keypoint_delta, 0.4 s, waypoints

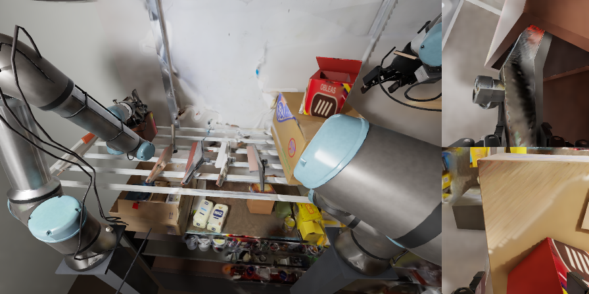R 538 265 610, 3 88 48, -100 2 3, 88. L -468 444 875, -19 30 94, -94 22 -26, 41. Camera 679, -1 65 76, 100 1 0

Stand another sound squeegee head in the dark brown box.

L500500500462509490537491511
